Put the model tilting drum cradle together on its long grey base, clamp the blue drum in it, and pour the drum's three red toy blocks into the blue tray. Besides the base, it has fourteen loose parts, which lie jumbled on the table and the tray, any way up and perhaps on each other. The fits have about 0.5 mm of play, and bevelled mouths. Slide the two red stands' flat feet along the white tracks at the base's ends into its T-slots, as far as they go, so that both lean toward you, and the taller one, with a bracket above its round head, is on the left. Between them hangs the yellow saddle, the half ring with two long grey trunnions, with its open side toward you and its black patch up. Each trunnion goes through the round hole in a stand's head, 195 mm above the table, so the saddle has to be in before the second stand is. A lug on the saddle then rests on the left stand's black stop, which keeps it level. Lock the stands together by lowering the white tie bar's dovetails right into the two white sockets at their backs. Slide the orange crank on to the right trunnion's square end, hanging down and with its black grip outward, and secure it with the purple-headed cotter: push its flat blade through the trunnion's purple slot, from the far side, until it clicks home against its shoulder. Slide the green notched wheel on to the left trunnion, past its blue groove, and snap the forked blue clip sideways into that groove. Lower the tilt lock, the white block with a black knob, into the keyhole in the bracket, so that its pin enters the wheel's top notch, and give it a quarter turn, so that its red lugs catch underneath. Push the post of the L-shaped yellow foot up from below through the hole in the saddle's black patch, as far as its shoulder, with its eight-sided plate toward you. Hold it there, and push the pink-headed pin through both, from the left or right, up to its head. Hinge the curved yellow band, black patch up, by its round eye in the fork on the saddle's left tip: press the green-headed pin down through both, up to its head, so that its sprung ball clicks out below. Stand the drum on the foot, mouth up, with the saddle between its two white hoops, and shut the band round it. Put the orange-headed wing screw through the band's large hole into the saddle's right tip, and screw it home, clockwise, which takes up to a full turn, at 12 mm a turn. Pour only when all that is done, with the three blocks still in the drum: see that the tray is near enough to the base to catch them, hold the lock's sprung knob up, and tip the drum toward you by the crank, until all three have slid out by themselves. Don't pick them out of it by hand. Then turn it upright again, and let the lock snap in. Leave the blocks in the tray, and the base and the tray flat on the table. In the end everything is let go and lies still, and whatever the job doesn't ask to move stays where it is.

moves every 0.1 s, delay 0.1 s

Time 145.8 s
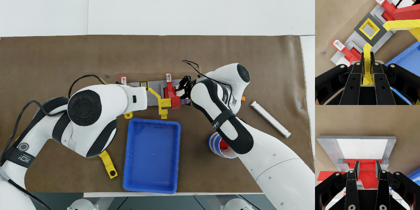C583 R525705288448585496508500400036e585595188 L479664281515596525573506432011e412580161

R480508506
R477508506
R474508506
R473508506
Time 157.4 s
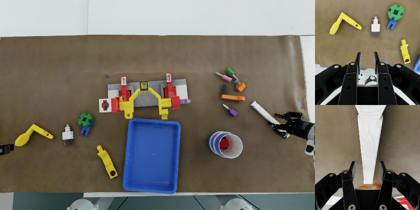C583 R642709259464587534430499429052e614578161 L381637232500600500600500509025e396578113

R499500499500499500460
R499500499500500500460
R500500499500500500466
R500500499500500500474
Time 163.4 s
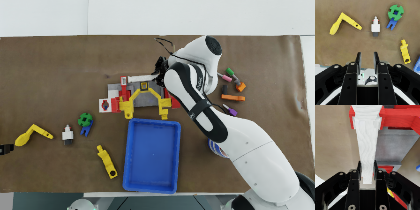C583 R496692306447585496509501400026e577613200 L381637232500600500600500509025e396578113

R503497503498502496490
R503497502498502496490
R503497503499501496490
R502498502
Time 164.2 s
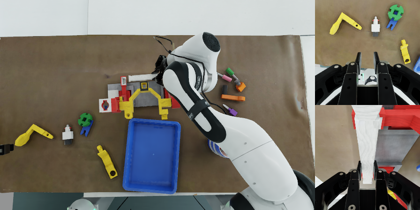C583 R497691307451587496508500400026e576614201 L381637232500600500600500509025e396578113

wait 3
R496500499
R491501499
R487503499
R484504500
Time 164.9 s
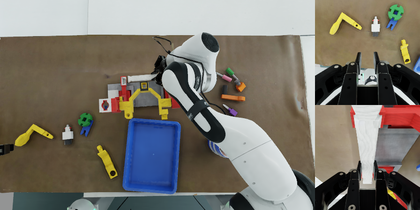C583 R495691307450587496508499400026e576615201 L381637232500600500600500509025e396578113

R482506500
R482506501
R486505501
R487505502501501500490
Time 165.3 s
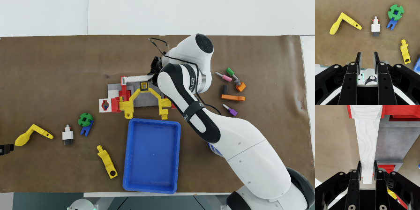C583 R491692306450587495508499400026e574617201 L381637232500600500600500509025e396578113

R489504502
R489504502
R490503503
R493505502
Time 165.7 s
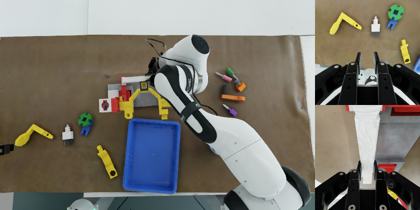C583 R489693305450587495508499400026e573618202 L381637232500600500600500509025e396578113

R495508502
R497510501
R497508502
R497505502
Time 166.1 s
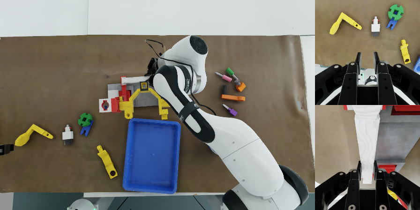C583 R488694305450587494508498400026e573619202 L381637232500600500600500509025e396578113

R497503502
R497502502
R497502502
R497502502
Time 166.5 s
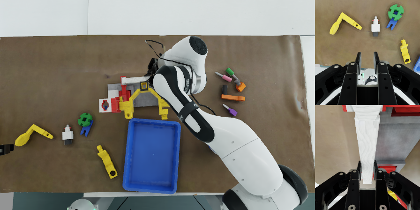C583 R488695305450587495507498400026e573620202 L381637232500600500600500509025e396578113

R497502501
R499503500
R500502499
R502501499
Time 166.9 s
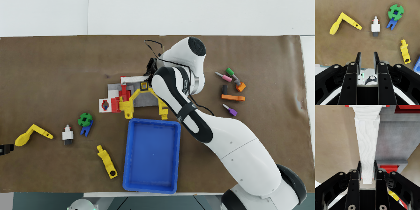C583 R487695306450587496507500400026e572620202 L381637232500600500600500509025e396578113

R502500499
R502499499
R502499499
R502499499
R502498499
R501498499
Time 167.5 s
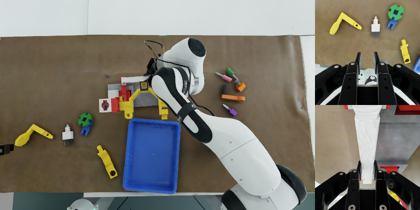C583 R487696306450587496507500400026e572620202 L381637232500600500600500509025e396578113

R501498499
R500498498
R500498498
R500498498
R500498498
R500498499
R500501499
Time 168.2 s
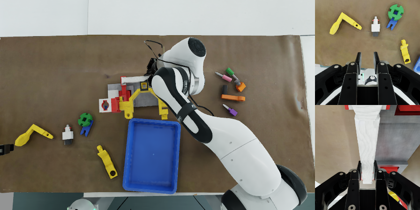C583 R487696306450587497507500400026e572620202 L381637232500600500600500509025e396578113

R500504499
R500506499
R499506500
R498505501
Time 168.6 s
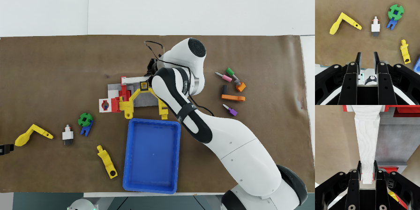C583 R488696306451587496507500400026e572619202 L381637232500600500600500509025e396578113

R498505501
R498507501
R498508501
R497509501
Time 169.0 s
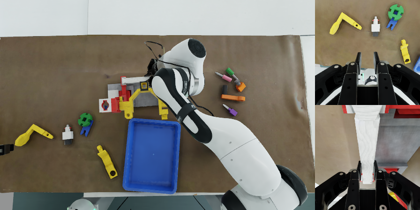C583 R488697306451587497507500400026e572619202 L381637232500600500600500509025e396578113

R497509501
R497511501
R497513501
R498516500498500500490
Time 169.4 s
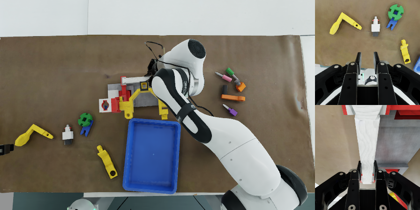C583 R488698306451587497507500400026e572619202 L381637232500600500600500509025e396578113

R498518499
R498518499
R499520498
R499523498
R499523498
R500500500500500500490
R500500500
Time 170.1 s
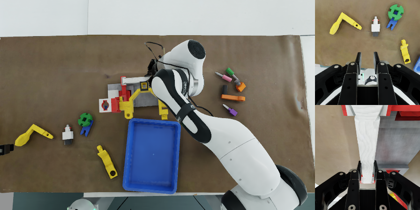C583 R488698306451587497507501400026e572619202 L381637232500600500600500509025e396578113

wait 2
R500502500
R500504500498500500490
R500505500
R501506500496500500490
R501507500497500501490
R502508500497500501490
R502509499497500502490
R502510498
R502511498498500501490
R502512497
R502513497
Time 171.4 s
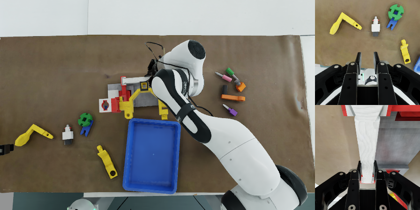C583 R488698306451587497507501400026e572619202 L381637232500600500600500509025e396578113

R501514497499500499490
R501515497
R501516497498500498490
R501516497497500498490
R501517498496500498490
R502518497496500499490
R502519497496500499490
R503520497496500499490
R503521496496500499490
R503521496496500499490
R503521496496500499490
R503521496496500499490
R503521496496500499490
R503521496496500499490
R503521496496500499490
R503521496496500499490
R503521496496500499490
R501510498498500500514
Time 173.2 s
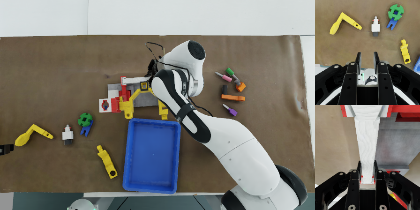C583 R488699306451587498507501400026e572619201 L381637232500600500600500509025e396578113

R500500500500500500514
R500500500500500500514
R500500500500500500508
hold
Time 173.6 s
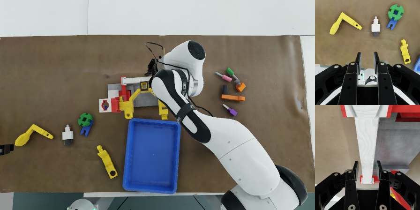C583 R488699306451587498507501400040e572619201 L381637232500600500600500509025e396578113

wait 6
R504492501
R509484501
R513478501
R515475499
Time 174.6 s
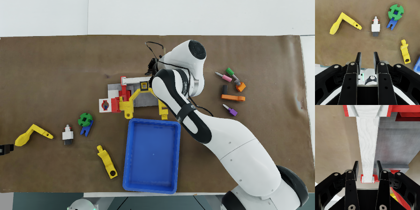C583 R489697307451587499506502400040e572618201 L381637232500600500600500509025e396578113

R515479497
R514483495
R511489495
R508493495
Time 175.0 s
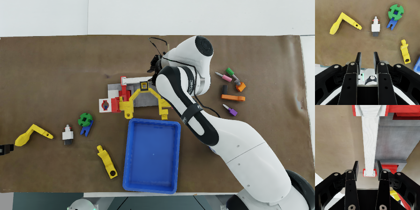C583 R492690307451587500506503400040e574615200 L381637232500600500600500509025e396578113

R506497495
R505499496
R504500496
R504499497
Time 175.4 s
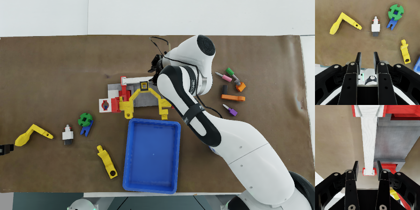C583 R492689307451587500506503400040e575614199 L381637232500600500600500509025e396578113

R504499497
R504499498
R502499499
hold
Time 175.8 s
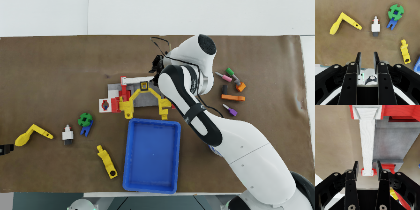C583 R493689306451587498506501400040e575613200 L381637232500600500600500509025e396578113

hold
hold
hold
hold
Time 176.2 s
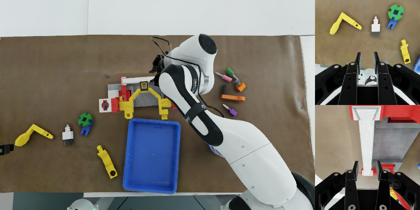C583 R494689306451587498507501400040e575613200 L381637232500600500600500509025e396578113

hold
hold
hold
hold
R492499501500500500460
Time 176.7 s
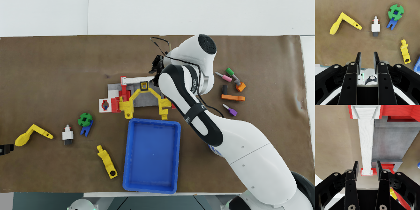C583 R493689306451587497507501400040e575613200 L381637232500600500600500509025e396578113

R483497501499500500460
R477498501499500500462
R474501502499501500478
R479509505499502500493
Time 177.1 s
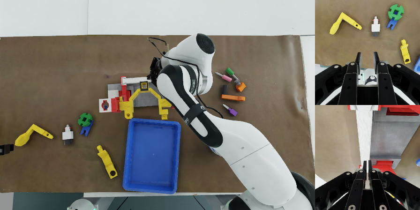C583 R490687304450586496509501400003e575614200 L381637232500600500600500509025e396578113

R485516506
R490517507499503499500
R492515507499503499500
R492510508500503499500
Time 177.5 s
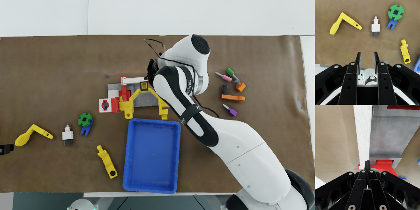C583 R488689304450586495509500400000e574616200 L381637232500600500600500509025e396578113

R492507508500503499500
R492505507500503499500
R493505507500503499500
R493506506500503499500
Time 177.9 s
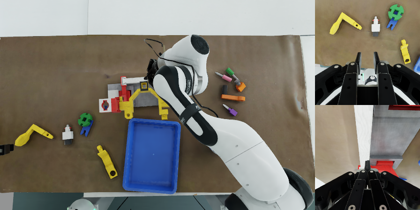C583 R488690304450586495509500400000e573617201 L381637232500600500600500509025e396578113

R493506506500503499500
R493506506
R495504505
R498502504
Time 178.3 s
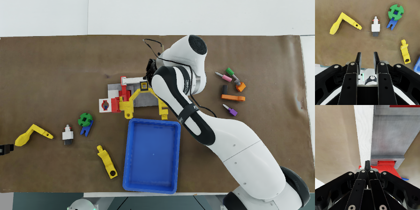C583 R486691305450586495508499400000e573618201 L381637232500600500600500509025e396578113

R500500503
R502499502
R502498501
hold
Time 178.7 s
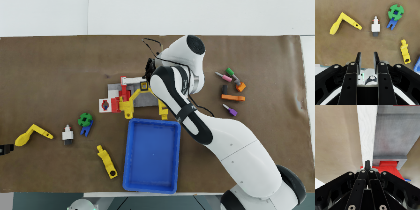C583 R485692306450587496507500400000e572620202 L381637232500600500600500509025e396578113

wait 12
R500503498
R500506498
R501506498
R501508498
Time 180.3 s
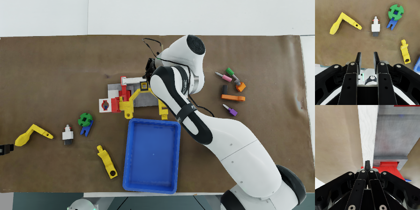C583 R486692306451587497507500400000e572620202 L381637232500600500600500509025e396578113

R500509499
R500508499
R500509499
R499510499
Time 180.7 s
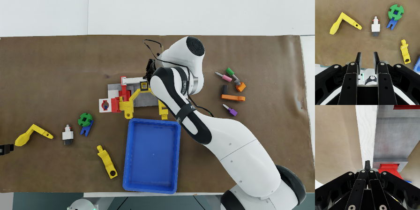C583 R486694306451587497506499400000e572620202 L381637232500600500600500509025e396578113

R499509499
R499510500
R498510500
R498509500
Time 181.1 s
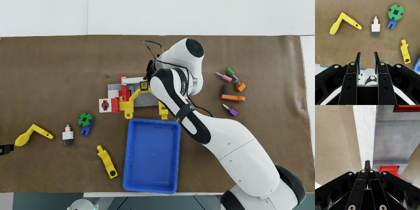C583 R486696306451587497505499400000e572620202 L381637232500600500600500509025e396578113

R498510501
R498512501
R498511501
R497513501
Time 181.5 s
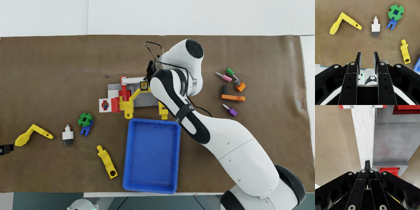C583 R486697305452587497505499400000e572620201 L381637232500600500600500509025e396578113

R497516501
R497516501
R497519501
R498522501
R498523501
R498526501
R498528500
R498529500
R498529500
R500500500500500500500
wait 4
R501495500
R501490500
R503483501500499501500
R505476501
R515475503
R525476504
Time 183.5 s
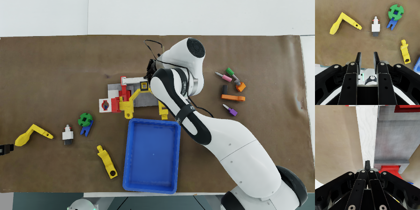C583 R487694307451587499505501400000e572618201 L381637232500600500600500509025e396578113

R542482506498500500500
R555488507498501499500
R569493505498501499500
R578495501498500498500
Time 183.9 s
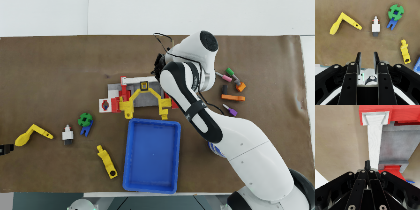C583 R498689311453588501501501400000e576615201 L381637232500600500600500509025e396578113

R584495494498500499500
R586494490498500499500
R586494483498500499500
R584494479498500500500
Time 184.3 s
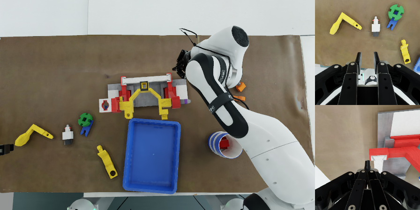C583 R524689315456590503497501400000e584608199 L381637232500600500600500509025e396578113

R582495473498500500500
R581496470498501501500
R579497465498501502500
R577497462498501502500
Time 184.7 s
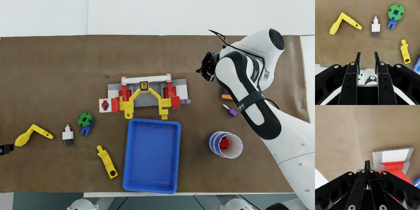C583 R551689312460591503493500400000e593599194 L381637232500600500600500509025e396578113

R573497458499501502500
R570497455499501503500
R562497454500501503500
R556498455500501503500
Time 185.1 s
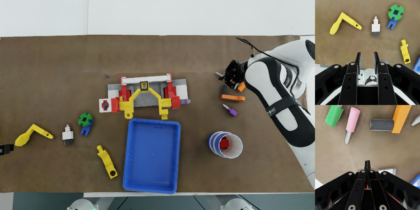C583 R577690302462592502489498401000e600591187 L381637232500600500600500509025e396578113

R545498459501501503500
R537499463501501503500
R527503469502500503500
R519506473502500503500
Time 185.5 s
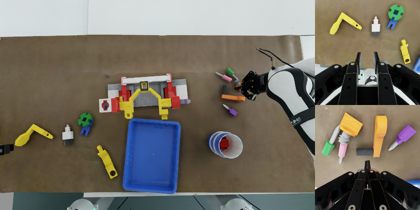C583 R593691291462592502486496401000e605586180 L381637232500600500600500509025e396578113

R509509481502499503500
R501511487502499503500
R496509494503499503500
R494507498503499503500
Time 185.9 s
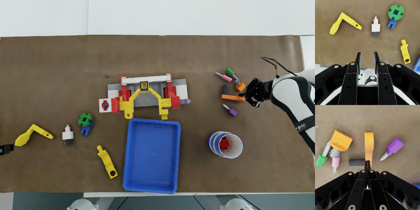C583 R598696285462593501485495401000e606584177 L381637232500600500600500509025e396578113

R492504500503498503500
R491502501503498504500
R491500502503498504500
R492499503503498504500
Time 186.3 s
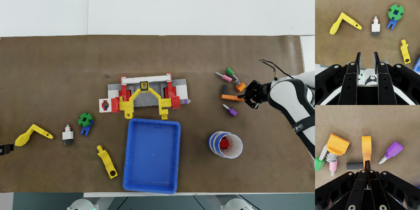C583 R598698284462593501485495401000e606584177 L381637232500600500600500509025e396578113

R492498504503498503500
R493498504503498503500
R493498504503498503500
R493498504503498503500
R494498503502499503500
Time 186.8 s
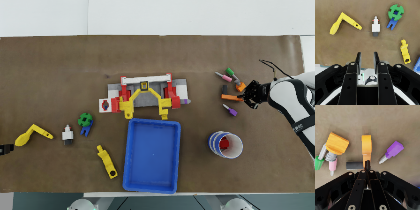C583 R597698284461592502485496401000e606584177 L381637232500600500600500509025e396578113

R497499502
hold
hold
hold
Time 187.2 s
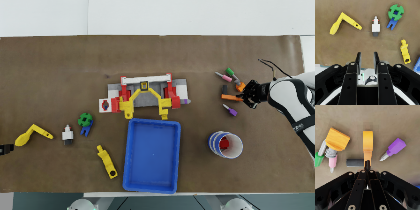C583 R596698285459591503486497401000e606584177 L381637232500600500600500509025e396578113

hold
hold
hold
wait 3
R498504500500499500540
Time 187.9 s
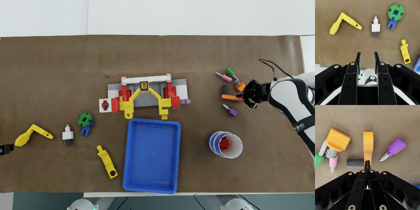C583 R596698285459591503486497401000e606584177 L381637232500600500600500509025e396578113

R497507500500499500540
R497507500501499500540
R497510502501499500530
R497512503501499499517
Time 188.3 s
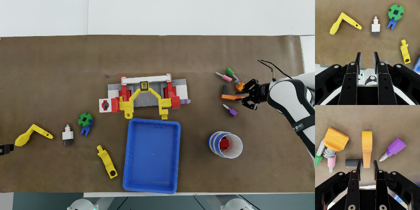C583 R595698284459591503487497401033e606584177 L381637232500600500600500509025e396578113

R497511503
R497513504
R496514504
R497512504
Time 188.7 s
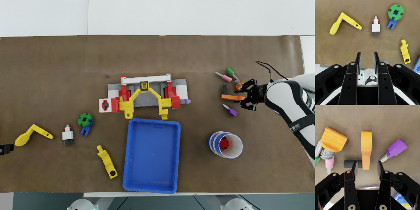C583 R594701284459591503487498401044e606584177 L381637232500600500600500509025e396578113

R496514504
R496514505
R497512504
R496513504
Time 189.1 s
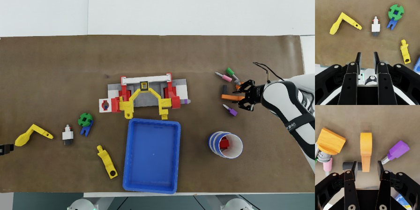C583 R593703284459591503487498401044e605585179 L381637232500600500600500509025e396578113

R496514504
R496512504
R496512505
R496512505
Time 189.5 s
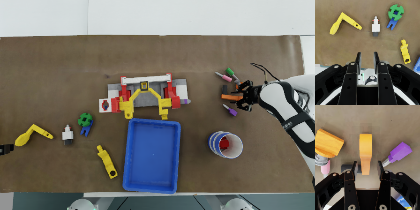C583 R593706284459591503487498401044e605586180 L381637232500600500600500509025e396578113

R496511505
R497510504
R498508504
R498506504
